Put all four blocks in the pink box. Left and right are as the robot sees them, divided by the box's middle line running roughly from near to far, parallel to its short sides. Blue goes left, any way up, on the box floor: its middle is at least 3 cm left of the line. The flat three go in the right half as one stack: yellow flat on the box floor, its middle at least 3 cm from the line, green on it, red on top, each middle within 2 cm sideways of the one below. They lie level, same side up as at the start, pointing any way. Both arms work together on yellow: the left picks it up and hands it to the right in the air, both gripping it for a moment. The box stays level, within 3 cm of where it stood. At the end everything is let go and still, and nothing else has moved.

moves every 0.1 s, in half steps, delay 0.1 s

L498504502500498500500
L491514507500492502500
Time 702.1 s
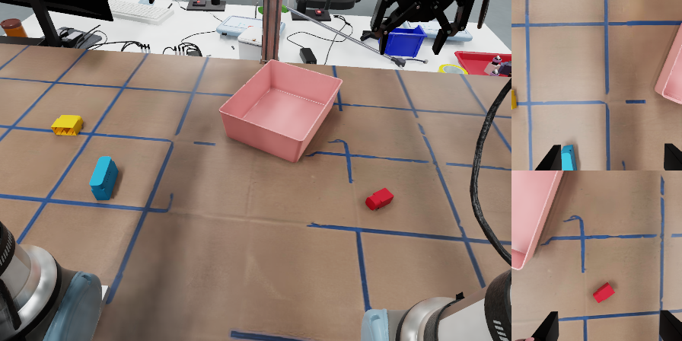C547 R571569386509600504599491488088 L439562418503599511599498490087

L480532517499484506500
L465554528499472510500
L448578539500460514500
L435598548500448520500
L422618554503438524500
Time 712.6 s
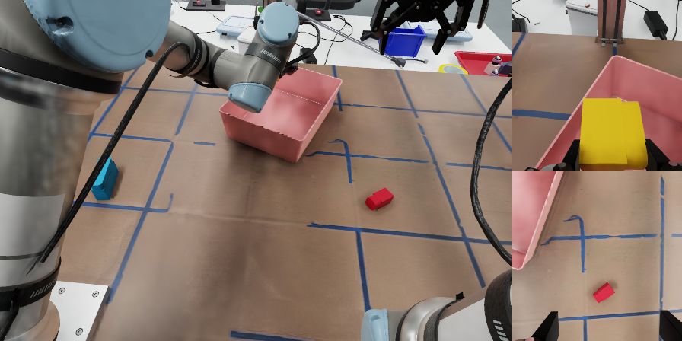C547 R571569386509600503599491488088 L515618450502573569600499498056

L626504442506534501490
L582504462504522501490
L546504478502512502490
L523502489500506500490
L511502495
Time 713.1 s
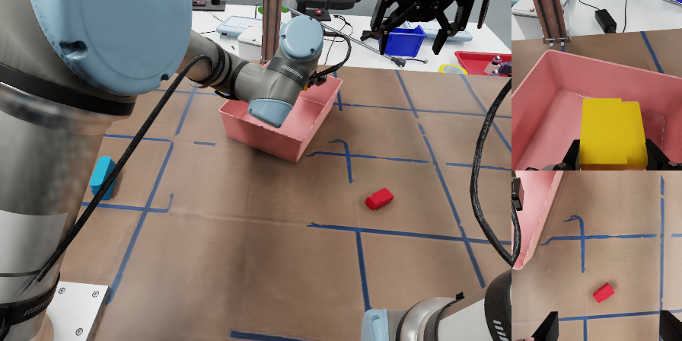C547 R571569386509600503599491488088 L533618442513571569598500481056

L506502497
L502504500
hold
hold
hold
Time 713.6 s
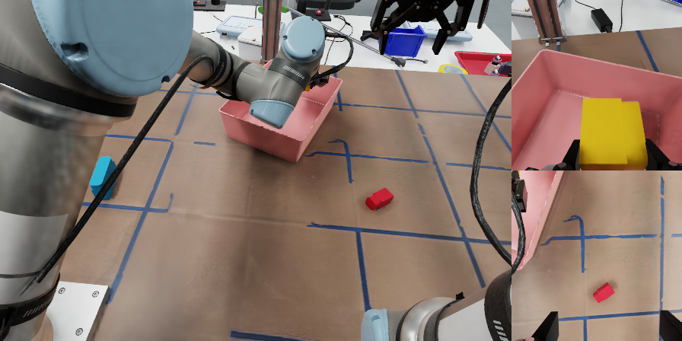C547 R571569386509600503599491488088 L534618441514571569598500480056

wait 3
R499498508
R500492532498500502500
R498484567496502502500
R497478607495502505500
R498478643493504507500
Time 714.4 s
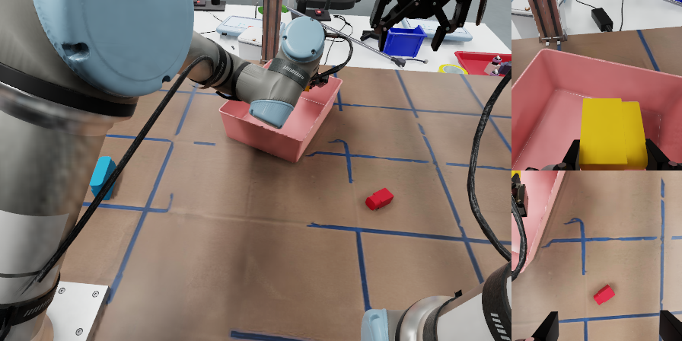C547 R571568390509600503599492487088 L534618441514571569598500480056

R495482672491504507500
R493492688489504509500
R492506694487504510500
R491518687487504510500
R491530668489504507500
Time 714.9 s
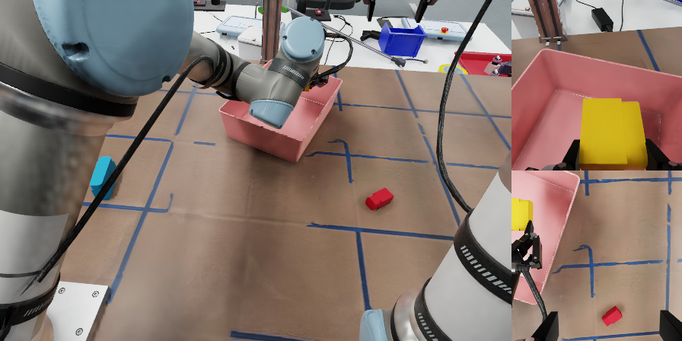C547 R571566417504600497599495486088 L534618441514571569598500480056

R491534642491504507500
R493530606493502505500
R494522567
R495514539
R496508521
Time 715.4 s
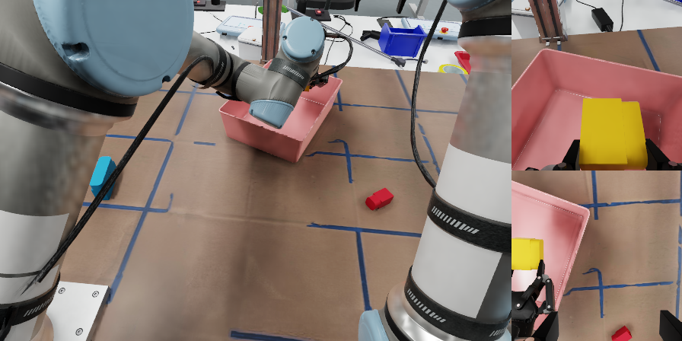C547 R570570434501600493599497484088 L534618441514571569598500480056

R497504510
R497502504
hold
hold
hold
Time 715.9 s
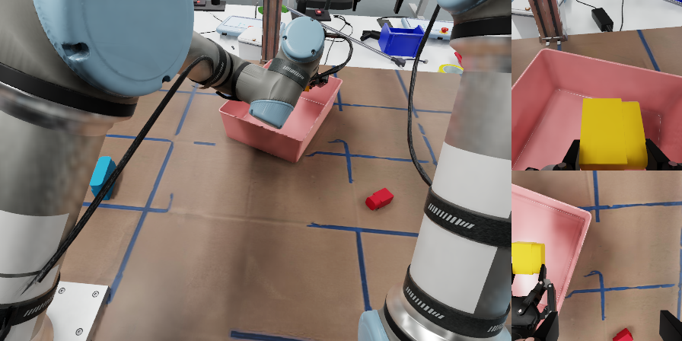C547 R569571436501600492599498485088 L534618441514571569598500480056

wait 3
R483518512
R436568540494504503500
R374634570491506505500
R315692587485508508500
R338668572487506506500
R326680564487506506500
R354652544488504503500
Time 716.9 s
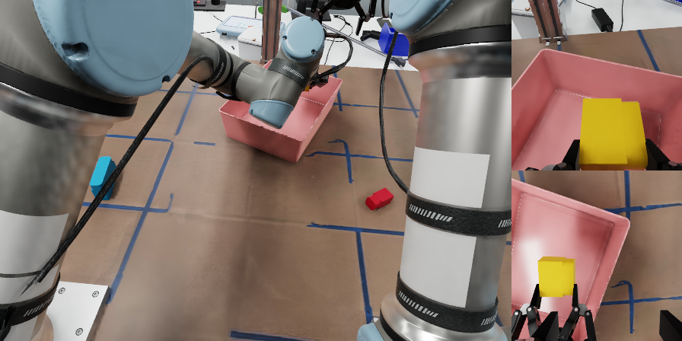C547 R549592446498599487598500482088 L534618441514571569598500480056

R393612529490504503500
R430574519494502503500
R463540511
R483520506
R492510503
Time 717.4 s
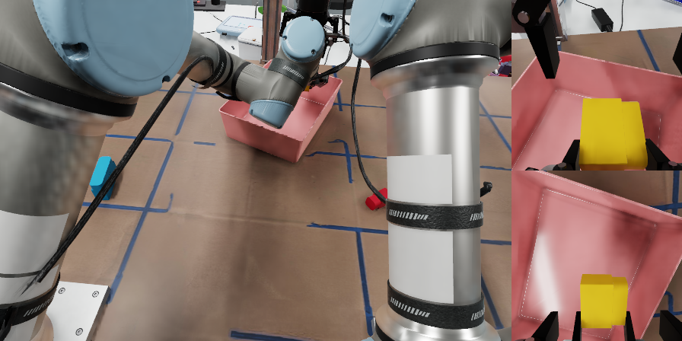C547 R536605449496598483598500480088 L534618441514571569598500480056

R496504502
hold
hold
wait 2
R502510500500500498495
R504524500500500498495
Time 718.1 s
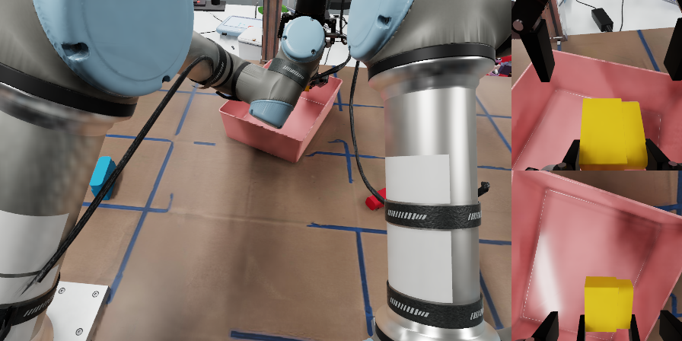C547 R535606450496598483598500480088 L534618441514571569598500480056

R504534500500500498495
R504544498
R503548496
R503550494
R501550492
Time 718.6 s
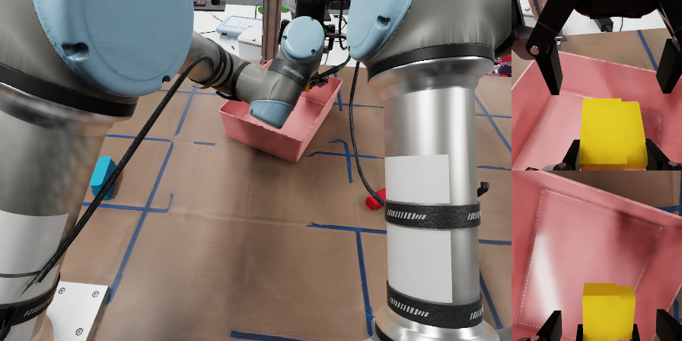C547 R536611450497599483598500480083 L534618441514571569598500480056

R501550492
R501542492
R501536494
R501526494
R501518496
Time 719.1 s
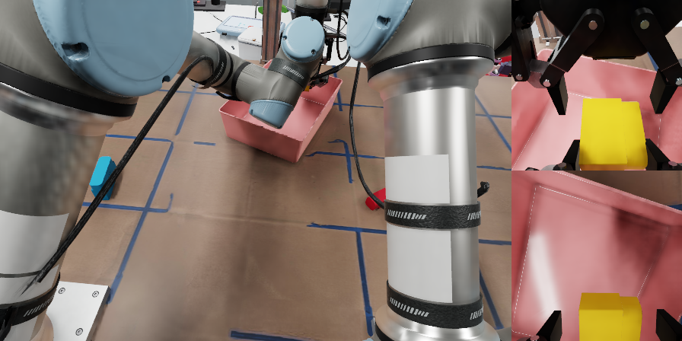C547 R536618449497598483598500480083 L534618441514571569598500480056

R501512496500500500460
R500508496500500500460
R500504498500500500460
hold
R500498500500500500460
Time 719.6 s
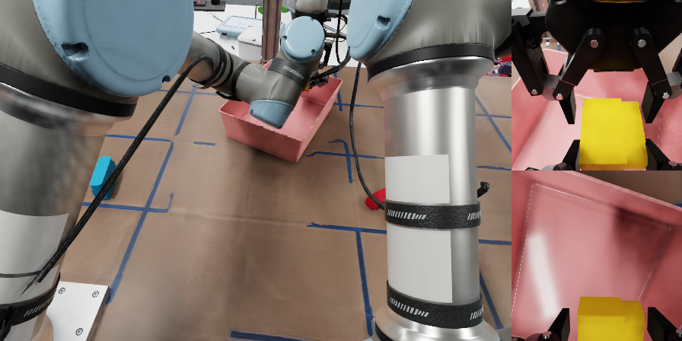C547 R536620449497598483598500480064 L534618441514571569598500480056

R500496500500500500460
R500496500500500500460
R500496500500500500460
hold
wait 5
L500500500500500500524
